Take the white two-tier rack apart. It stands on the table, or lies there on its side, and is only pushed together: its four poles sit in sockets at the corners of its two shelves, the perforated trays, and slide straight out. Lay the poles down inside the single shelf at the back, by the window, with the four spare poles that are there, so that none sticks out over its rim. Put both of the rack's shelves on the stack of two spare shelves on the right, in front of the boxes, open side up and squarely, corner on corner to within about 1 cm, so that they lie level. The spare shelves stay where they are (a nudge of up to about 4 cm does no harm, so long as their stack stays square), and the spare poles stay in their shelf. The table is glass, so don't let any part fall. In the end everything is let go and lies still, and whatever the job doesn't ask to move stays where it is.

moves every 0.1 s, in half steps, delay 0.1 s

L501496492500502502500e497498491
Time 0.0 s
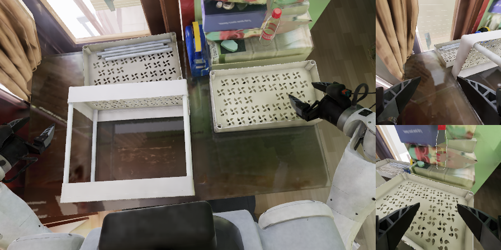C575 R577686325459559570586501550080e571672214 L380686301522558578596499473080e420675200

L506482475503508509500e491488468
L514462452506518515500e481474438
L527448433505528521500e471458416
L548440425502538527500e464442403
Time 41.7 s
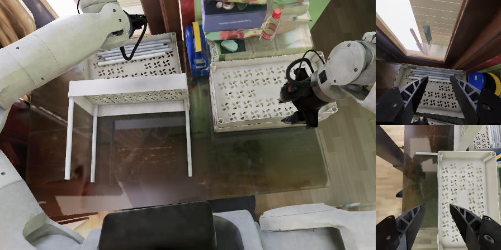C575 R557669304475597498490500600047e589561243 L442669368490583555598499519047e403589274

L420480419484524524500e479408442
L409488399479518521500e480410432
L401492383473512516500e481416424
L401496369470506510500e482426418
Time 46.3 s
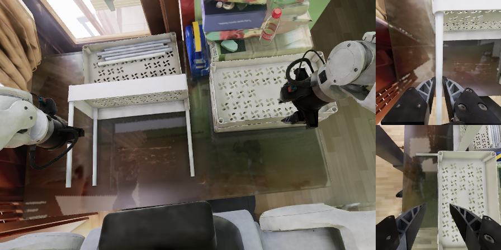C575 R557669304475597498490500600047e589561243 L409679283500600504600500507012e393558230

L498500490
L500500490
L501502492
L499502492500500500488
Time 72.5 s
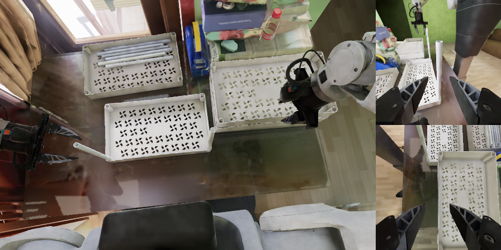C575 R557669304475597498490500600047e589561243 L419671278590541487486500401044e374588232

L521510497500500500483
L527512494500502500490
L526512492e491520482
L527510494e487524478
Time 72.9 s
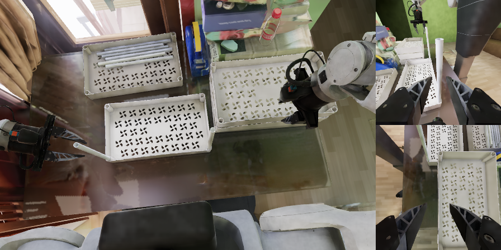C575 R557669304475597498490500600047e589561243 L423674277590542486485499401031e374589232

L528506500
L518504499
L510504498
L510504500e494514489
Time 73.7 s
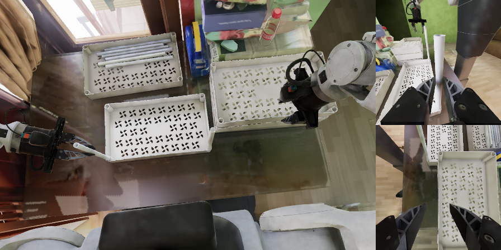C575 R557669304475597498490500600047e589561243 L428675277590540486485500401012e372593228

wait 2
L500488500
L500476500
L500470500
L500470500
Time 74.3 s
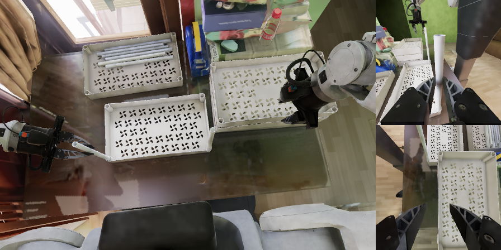C575 R557669304475597498490500600047e589561243 L428671277590541486485500401012e372592226

L500480500
L498480500500500500488
L498474498500500500488
L500472500502500500489
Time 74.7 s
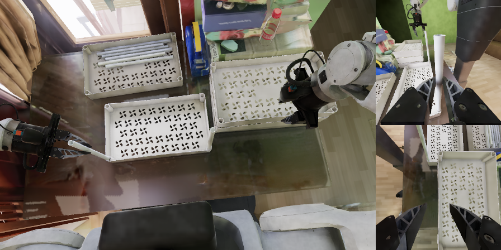C575 R557669304475597498490500600047e589561243 L428666277590540486485500401012e372589225

L500484500
hold
hold
hold
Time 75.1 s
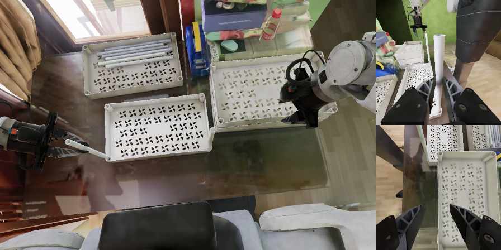C575 R557669304475597498490500600047e589561243 L428664277590541487485501401012e373587224

L495504503497498504490e501496504
L481512517492494515490e507484517
L462522537487490528490e515470535
L446530558485488542490e524458552
L436536575483486554490e536452570
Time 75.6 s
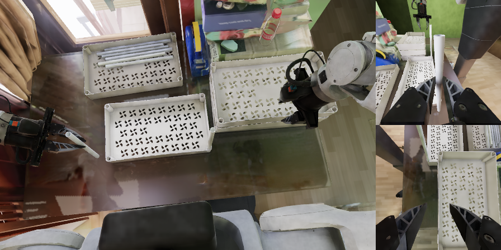C575 R557669304475597498490500600047e589561243 L421669284582556488493489401012e377582231

L433540593486486561490e549452587
L438542612490488567490e561460601
L452542626495492570490e573472613
L476542638501496569490e587488617
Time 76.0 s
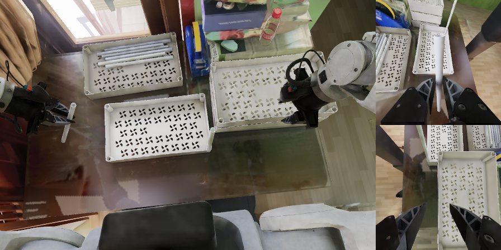C575 R557669304475597498490500600047e589561243 L407677306547588490511483402012e389575250

L504544644506500566490e597506616
L538546644511506558490e604524611
L572550635516510551490e608538600
L601552619518512543490e606548585
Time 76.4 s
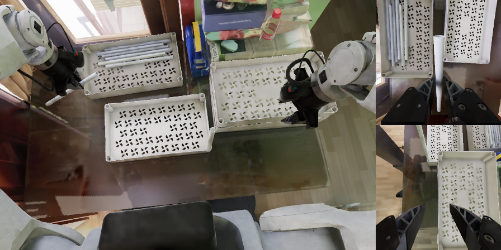C575 R557669304475597498490500600047e589561243 L412686336503600498516498401011e409577271

L618552597517514533490e601554568
L624548574517514523490e591552553
L612542550514512516490e575546536
L588532532511508510490e555536523
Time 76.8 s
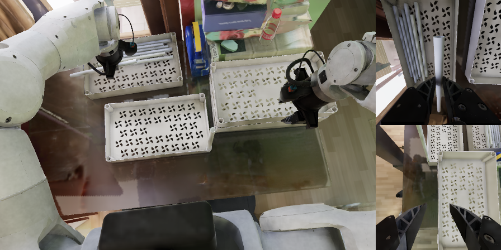C575 R557669304475597498490500600047e589561243 L437696353483598511506513401011e427586283

L554520517507504505490e532522513
L523508508e514510504
L506500503
L502498502
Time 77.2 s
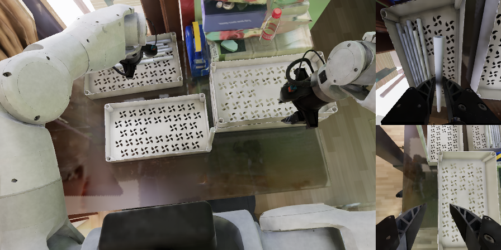C575 R557669304475597498490500600047e589561243 L442698355481597514504515401011e433590285

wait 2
L500510512503498505490e507516505
L497536532510490516490e528552515
L501566543518484527490e549592522
L510580538522482530490e560614515
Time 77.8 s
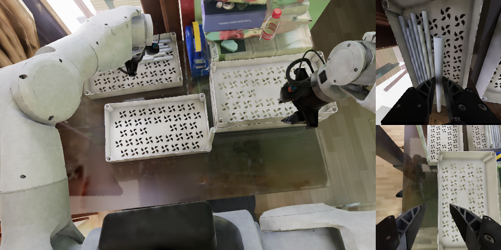C575 R557669304475597498490500600047e589561243 L440703361468593520509524403011e437598287

L517574519518482525490e560610505
L515550504512486516490e541576498
L510524500503494505490e519536497
L504506503
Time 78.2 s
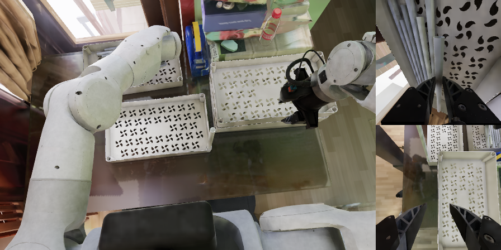C575 R557669304475597498490500600047e589561243 L443713363455586524515534407011e446613288

hold
hold
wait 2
L498506500
L498512498
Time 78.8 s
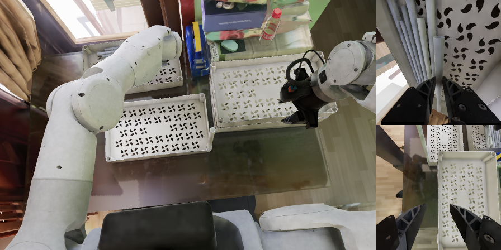C575 R557669304475597498490500600047e589561243 L442714364455586524515534407011e446615288

L500520498
L500526500
L500518500
L500512498
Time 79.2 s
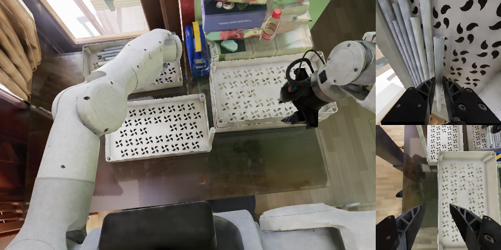C575 R557669304475597498490500600047e589561243 L443717363455586524515534407011e447618288

L500510500
L500508500500500500514
L500502500500500500513
L500500500500500500510
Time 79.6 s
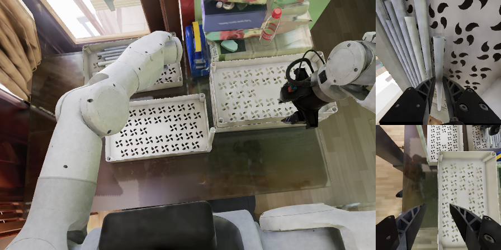C575 R557669304475597498490500600047e589561243 L443719364455586524515534407022e448620287

hold
hold
hold
L500488500
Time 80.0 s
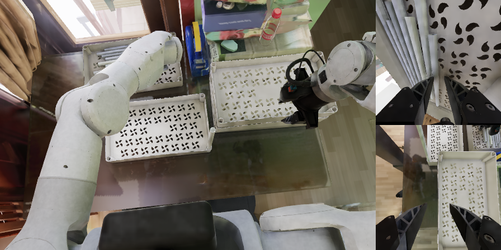C575 R557669304475597498490500600047e589561243 L443719364455586524515534407023e447619288

L500476498
L500468498
L500468498
L500480500
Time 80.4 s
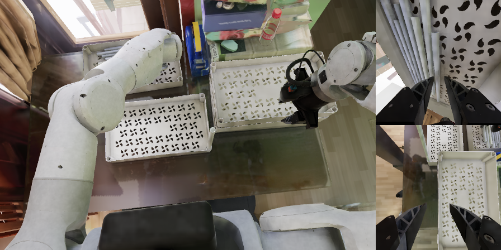C575 R557669304475597498490500600047e589561243 L442713363455586524514534407023e446613288

L500480500500500500525e506472501
L503476496500500500525e508466501
L498464502502502502513
L498474500
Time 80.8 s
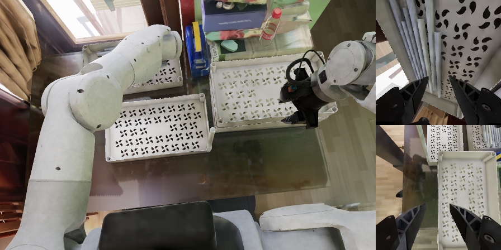C575 R557669304475597498490500600047e589561243 L443708362455586524514534407047e446609288

L498488500
hold
hold
hold
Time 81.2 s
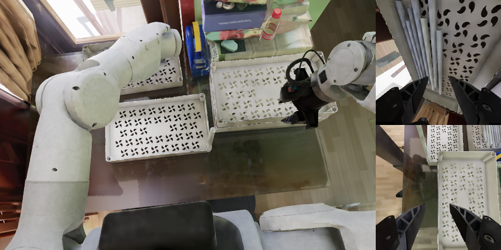C575 R557669304475597498490500600047e589561243 L443708362456586524514533407047e443606288

hold
L507504495497500493500e490496500
L524508477488500474500e464482500
L555500460479504450500e432464497
L590466453476510432500e404450491
L622418456482520420500e392446479
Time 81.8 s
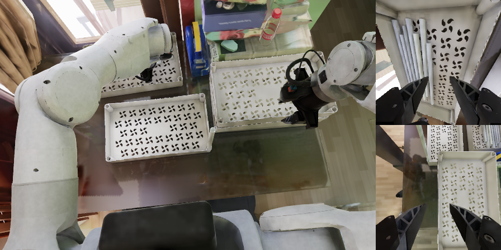C575 R557669304475597498490500600047e589561243 L457705353494599511518512402047e430599286

L633368464493526418500e392444469
L622338469499530427500e403452461
L593344474505528442500e425464464
L555392482508518465500e451478474
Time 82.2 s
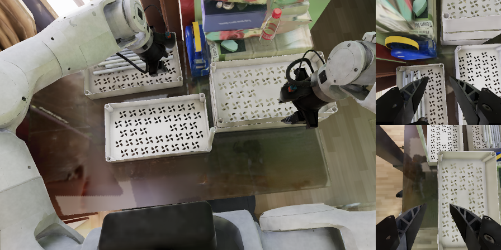C575 R557669304475597498490500600047e589561243 L478678348539592507503506400047e415592282

L522456491504508486500e479492489
L507492497
hold
hold
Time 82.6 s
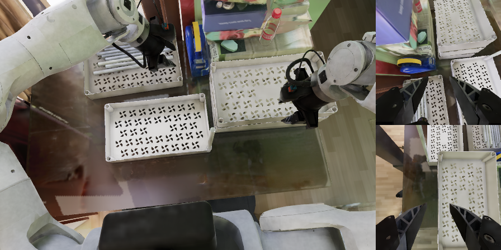C575 R557669304475597498490500600047e589561243 L481673346546589507500508400047e409591278

hold
L502510486499502496500e492506499
L514528452494510485500e471518491
L529546405489518468500e447538480
L546548361485522451500e426554466
L557528331483520439500e416560453
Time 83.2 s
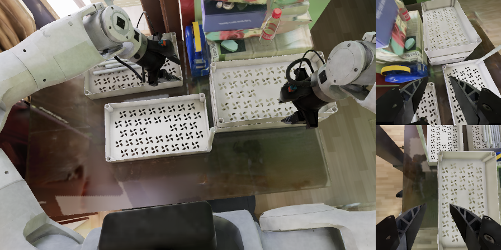C575 R557669304475597498490500600047e589561243 L487679330564577497490504401047e401597274

L561494317483516430500e418562441
L556458325483508428500e423556433
L544434349484502435500e436548433
L530432387486498447500e454536444
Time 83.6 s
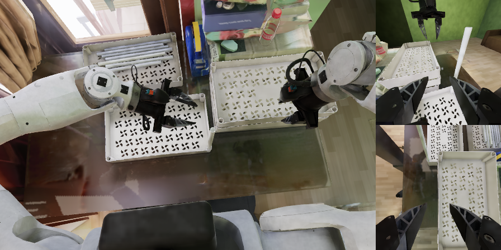C575 R557669304475597498490500600047e589561243 L499671296593535485484502401047e387607264

L516452434491496468500e473520463
L504482472496498489500e490508484
L501496494
L500500498
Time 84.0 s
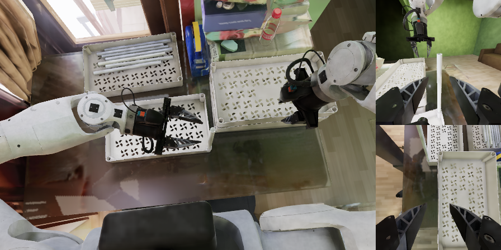C575 R557669304475597498490500600047e589561243 L501665288597521486486500401047e382611258

hold
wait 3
L510504498500500500483
L523506497500500500483
L530506492500502500490
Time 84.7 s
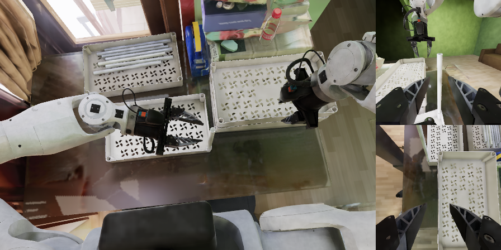C575 R557669304475597498490500600047e589561243 L503665288597521486486500401032e383611259

L530504492
L527506494
L527504494
L517504497
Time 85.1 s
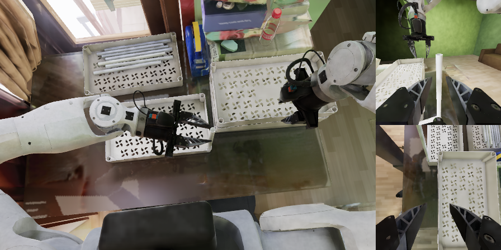C575 R557669304475597498490500600047e589561243 L509667286597521486485500401031e386612263

L510502498
L510502500
L508500499500500500479
L502500500500500500479
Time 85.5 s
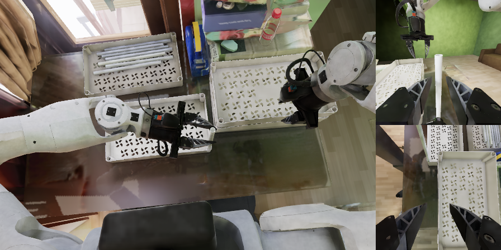C575 R557669304475597498490500600047e589561243 L510667286597521486485500401017e387613264

L500500500500500500488
hold
hold
hold
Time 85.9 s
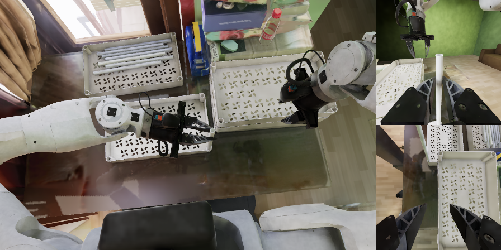C575 R557669304475597498490500600047e589561243 L510667286597521486485500401012e387612264

L502488500
L502476500
L500468500
L500468500
L500476500
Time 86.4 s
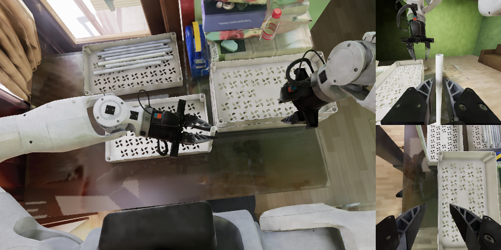C575 R557669304475597498490500600047e589561243 L510662286597521486486499401012e386611263

L500476500502500498488
L500474502502500500488
L500472502500500500489
L500482500
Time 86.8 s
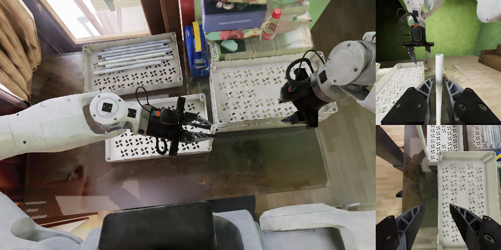C575 R557669304475597498490500600047e589561243 L510657286597521486486499401011e385609262

L500494500
hold
hold
L497508518505502509490e507488509
L483534568517502533490e526456526
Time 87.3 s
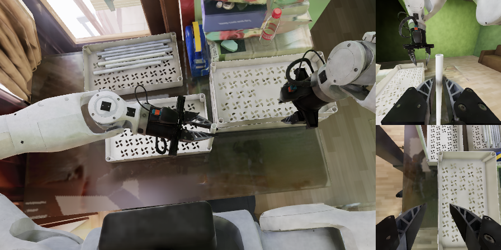C575 R557669304475597498490500600047e589561243 L510659289595527486485501401011e388603264

L461548636531498560490e548418542
L434528690541490575490e567386541
L416482712545482576490e577374526
L417444692543478563490e569388509
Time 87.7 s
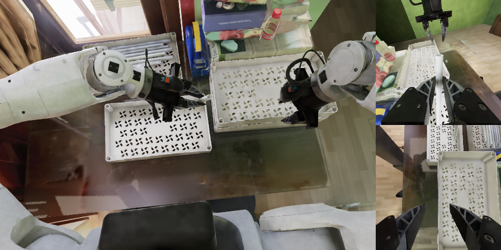C575 R557669304475597498490500600047e589561243 L498664320573568502487517402011e396590269

L443442629530484539490e549426500
L476470553512494516490e521468497
L490496511
L496504501
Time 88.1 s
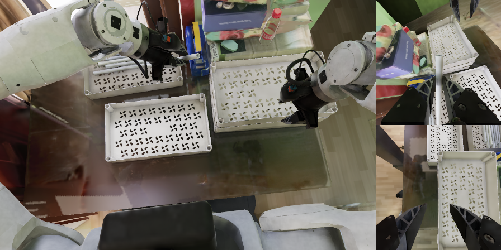C575 R557669304475597498490500600047e589561243 L491656336560578516490527404011e404578271

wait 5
L490522513499494506490e507504507
L463584541493478521490e530518529
L425656565488462541490e560538554
L390702572489456557490e587558566
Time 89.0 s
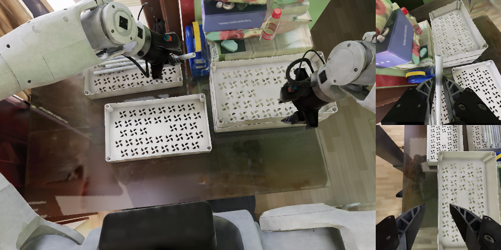C575 R557669304475597498490500600047e589561243 L483673345544588521501522403011e412583276

L368706564495456570490e603574567
L368678552501462573490e611584556
L392630542508474566490e605584539
L424580533512484554490e586570521
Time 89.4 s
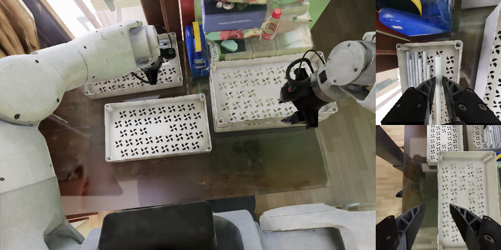C575 R557669304475597498490500600047e589561243 L456708357489596527516528405012e430596286

L461540518509492534490e553546510
L487516508504498513490e520520503
L495504503
hold
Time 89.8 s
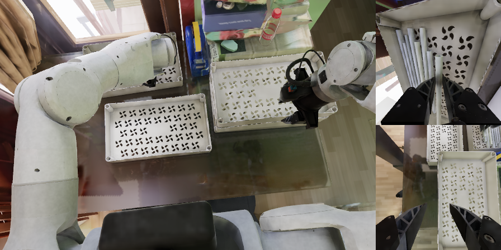C575 R557669304475597498490500600047e589561243 L451713359474592530514534407012e439603288

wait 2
L500506500
L500512500
L500520498
L500526500
